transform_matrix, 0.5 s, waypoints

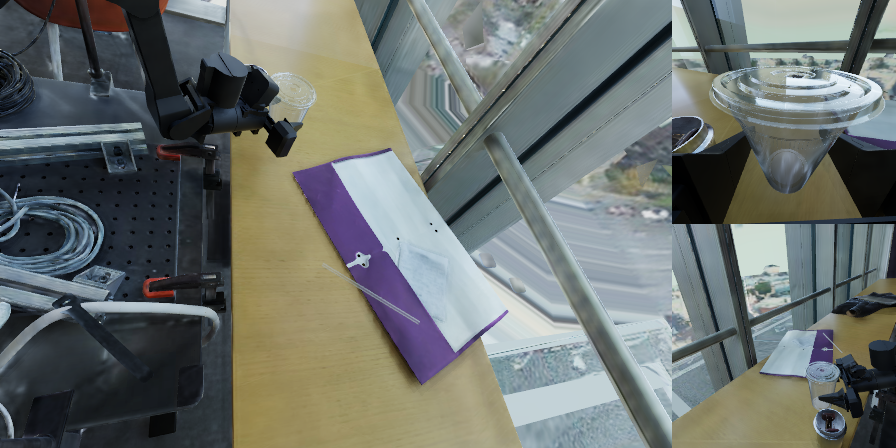R 496 240 64, 84 50 -21, 51 -86 -1, 74. Camera 347 -320 518, 37 50 -79, 93 -16 33
matrix: 0.184 0.513 0.838 0.496 0.099 -0.858 0.504 0.240 0.978 -0.010 -0.208 0.064; gripper: 0.074

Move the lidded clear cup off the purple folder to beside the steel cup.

matrix: 0.179 0.513 0.839 0.497 0.097 -0.858 0.504 0.240 0.979 -0.009 -0.203 0.063; gripper: 0.073
